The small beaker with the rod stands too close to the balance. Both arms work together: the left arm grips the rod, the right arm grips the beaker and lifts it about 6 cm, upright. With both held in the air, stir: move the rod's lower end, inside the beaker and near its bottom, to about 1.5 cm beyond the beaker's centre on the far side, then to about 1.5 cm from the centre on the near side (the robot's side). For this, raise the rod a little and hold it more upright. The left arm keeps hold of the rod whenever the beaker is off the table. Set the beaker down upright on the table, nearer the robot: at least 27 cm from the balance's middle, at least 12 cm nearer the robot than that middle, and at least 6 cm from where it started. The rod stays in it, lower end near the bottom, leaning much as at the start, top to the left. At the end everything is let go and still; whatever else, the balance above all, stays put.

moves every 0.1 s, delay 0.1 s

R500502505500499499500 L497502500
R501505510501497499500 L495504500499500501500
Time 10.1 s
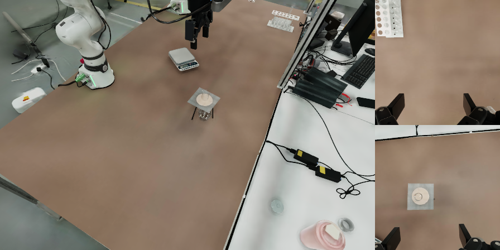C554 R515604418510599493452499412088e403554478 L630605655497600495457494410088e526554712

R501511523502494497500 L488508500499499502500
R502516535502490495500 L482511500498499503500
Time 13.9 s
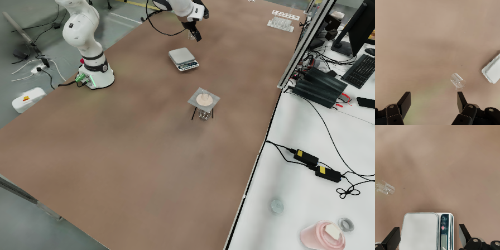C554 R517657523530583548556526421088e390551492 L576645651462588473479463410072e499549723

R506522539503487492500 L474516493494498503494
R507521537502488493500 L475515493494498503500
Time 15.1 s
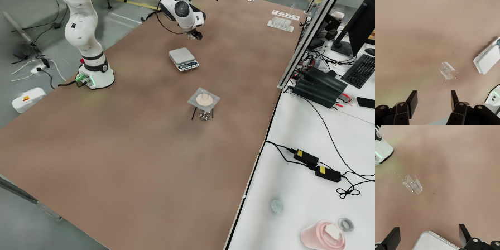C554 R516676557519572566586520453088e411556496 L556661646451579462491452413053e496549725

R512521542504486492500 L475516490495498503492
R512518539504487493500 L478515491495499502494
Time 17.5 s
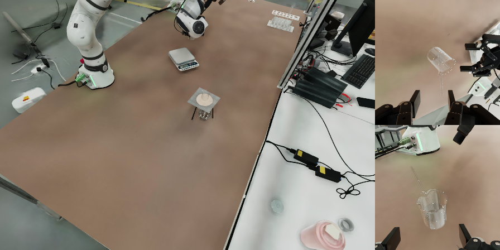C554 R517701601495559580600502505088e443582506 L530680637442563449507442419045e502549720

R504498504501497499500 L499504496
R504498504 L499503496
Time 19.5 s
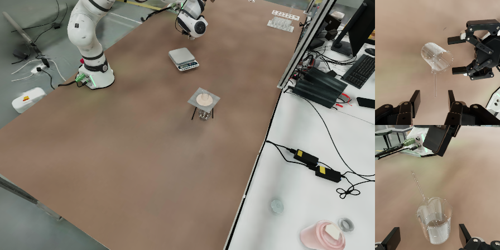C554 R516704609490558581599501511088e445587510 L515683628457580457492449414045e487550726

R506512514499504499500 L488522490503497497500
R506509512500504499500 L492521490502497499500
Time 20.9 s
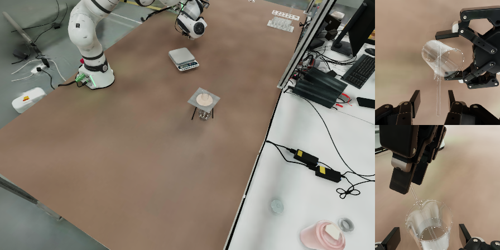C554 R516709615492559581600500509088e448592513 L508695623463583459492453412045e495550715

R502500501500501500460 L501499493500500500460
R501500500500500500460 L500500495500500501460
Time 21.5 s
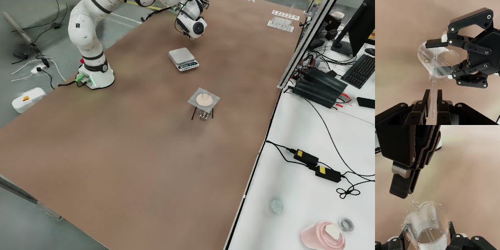C554 R517709616494559581600500508056e448593514 L508695621462583459492453412010e497550713

R499500500500500500460 L501499501500500500494
R499500500500500500460 L501499501500500500494
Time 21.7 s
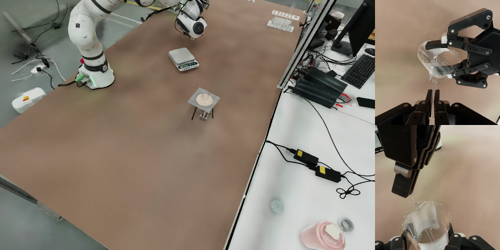C554 R517709616494559581600500508053e448593514 L508695621462583459492453412006e497550713

R499500500500500500460 L501499501500500500494
hold
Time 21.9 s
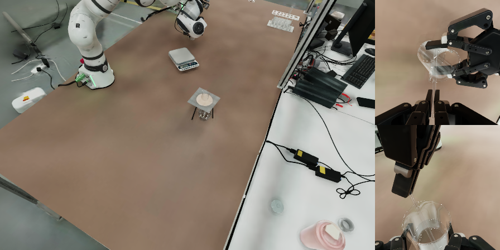C554 R517709616494559581600500508053e448593514 L508695621462583459492453412006e497550713

L500497501
L500495502
L499491504
L498487505501500501494
L498485506503499505494
L498483507505498508494
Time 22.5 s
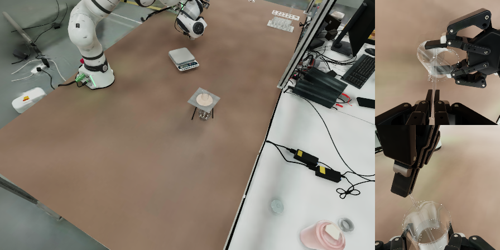C554 R517709616494559581600500507053e448593514 L508695621462583459492453412006e496550714

L500484507508497511494
L501485507510497513494
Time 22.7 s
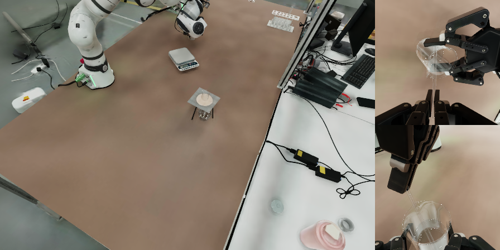C554 R517709616494559581600500507053e448593514 L507693621460583460494454411006e495550715

R499499499 L503486504511496515494
L504486501511496516494
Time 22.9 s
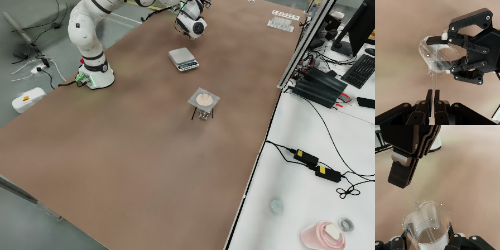C554 R517709616494559581600500507053e448593514 L508691622456582463497457410006e495550716

R499494499 L506484498511496516494
R499490499 L506482496512496517494
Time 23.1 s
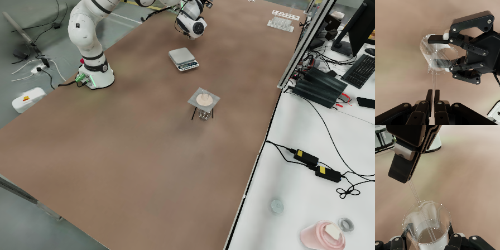C554 R517709616494559581600500507053e448593514 L509689622452580465502461408006e497550715

R499482499 L507477495512497517494
R500474498 L508472494513497517494
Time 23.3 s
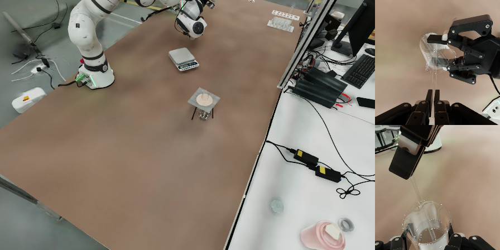C554 R517709617494559581600500508053e448593514 L510686621447578467506465406006e499550714

R500467497 L509469494513497516494
R499462496 L509468494513497516494
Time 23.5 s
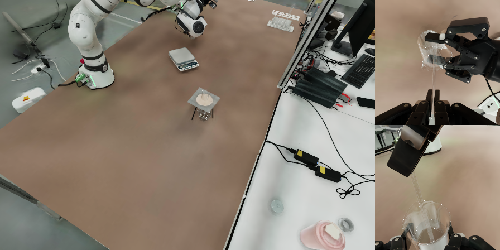C554 R517707617494558581600500507053e447592513 L511682620442575470510470405006e501550713

R496463494 L507470497511498513494
R494465493 L505473499510499511494
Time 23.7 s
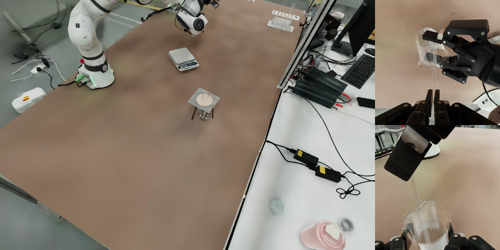C554 R518703618495558582600499506053e446590513 L513678618437572471514474404006e503550713

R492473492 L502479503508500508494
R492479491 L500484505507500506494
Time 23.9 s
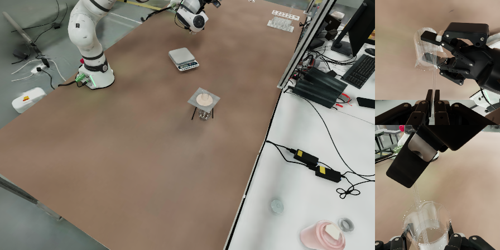C554 R519699618496558582600499506053e445588513 L514674617434570473516477404004e504550712

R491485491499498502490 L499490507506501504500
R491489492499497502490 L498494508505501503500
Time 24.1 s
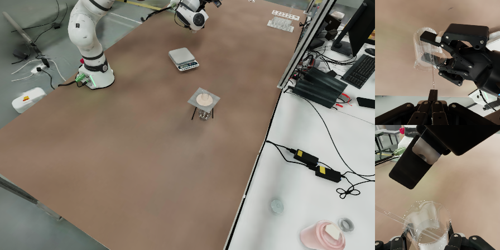C554 R519697618497558582600499505053e444586513 L514672616433569473517479404000e504550712

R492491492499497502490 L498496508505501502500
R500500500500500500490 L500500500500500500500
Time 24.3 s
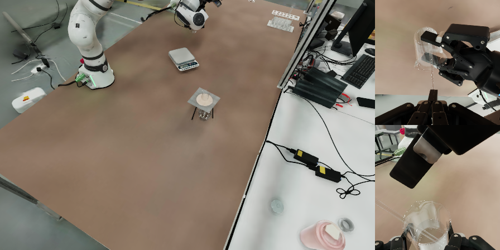C554 R519696618496558581600499505053e444586512 L514672616433569473517479404000e504550712

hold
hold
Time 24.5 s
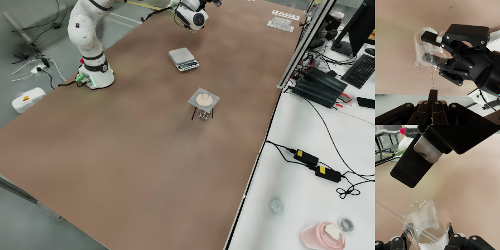C554 R518696618496558582600499505053e444586512 L515672616433569473517479404000e504550712

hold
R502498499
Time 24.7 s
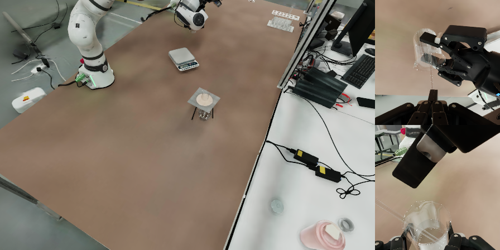C554 R518697618496558582600499506053e444586512 L515672616433569473517479404000e504550712

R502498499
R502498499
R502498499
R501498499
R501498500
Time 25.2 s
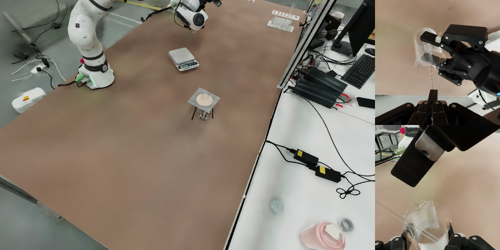C554 R518697618496558581600499505053e444586512 L515672616433569473517479404000e504550712

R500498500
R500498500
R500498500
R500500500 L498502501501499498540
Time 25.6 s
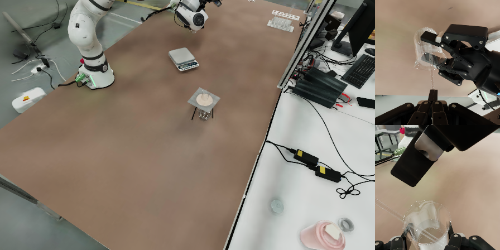C554 R518697618496558581600499505053e444586512 L515672616433569473517479404000e504550712

R500503500 L497504501501497496540
R500510500499498500490 L496510502502493491539
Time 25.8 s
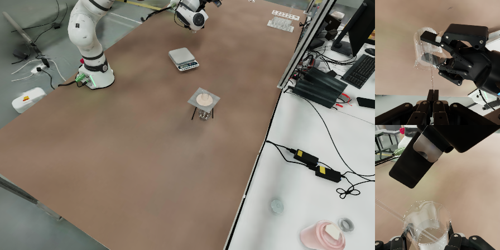C554 R519697618496558581600499505053e444586512 L514672616433570473517479404008e504550712

R500517500 L493516504503488486530
R500523500499497501490 L491518508505485483520
